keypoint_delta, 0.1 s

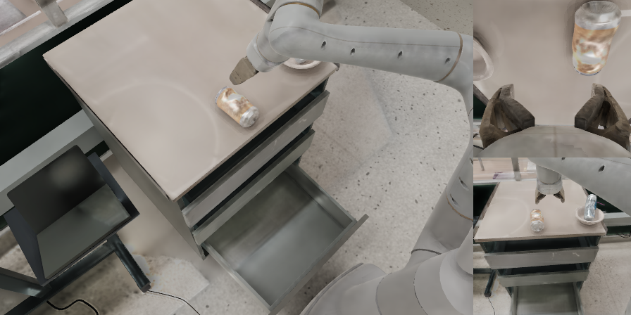R 38 702 597, -25 90 35, -76 3 -64, 101. Camera 1598, 0 89 45, 100 0 0

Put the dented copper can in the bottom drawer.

R482504487503506496501504485
